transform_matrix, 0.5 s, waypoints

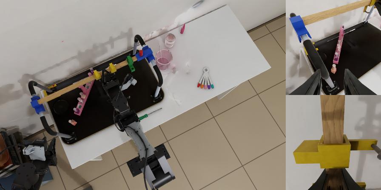R 411 -244 275, 100 -1 1, 1 1 -100, 16. L 245 71 297, 76 -46 -45, -52 -85 0, 33. Camera 15 -224 1249, 23 -12 -97, -45 -89 0
right matrix: -0.013 0.014 1.000 0.411 -1.000 0.009 -0.013 -0.244 -0.009 -1.000 0.014 0.275; gripper: 0.016
left matrix: 0.387 -0.522 0.760 0.245 -0.239 -0.853 -0.464 0.071 0.891 -0.002 -0.455 0.297; gripper: 0.033

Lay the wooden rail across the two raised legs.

right matrix: -0.012 0.004 1.000 0.413 -1.000 0.008 -0.012 -0.244 -0.009 -1.000 0.004 0.271; gripper: 0.037
left matrix: 0.389 -0.528 0.755 0.244 -0.241 -0.849 -0.470 0.069 0.889 0.001 -0.458 0.297; gripper: 0.034
